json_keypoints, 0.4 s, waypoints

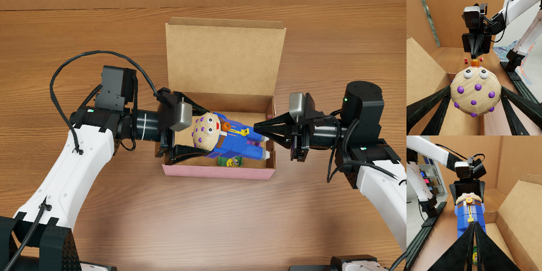R 284 -77 237, 15 98 -12, 98 -16 -7, 0. L 282 31 227, -4 -96 -27, -100 3 3, 77. Camera 23 42 902, 35 -1 -94, -3 -100 0
{"right": {"points": [265.4, -194.7, 251.1, 274.0, -75.3, 238.0, 293.7, -78.6, 236.5]}, "left": {"points": [287.3, 146.7, 259.7, 234.1, 33.1, 228.2, 330.9, 29.9, 225.2]}}

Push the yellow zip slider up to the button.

{"right": {"points": [260.6, -191.0, 246.1, 269.2, -71.8, 231.6, 288.8, -75.1, 229.6]}, "left": {"points": [287.2, 146.8, 259.9, 254.3, 32.4, 227.8, 310.5, 30.6, 226.1]}}
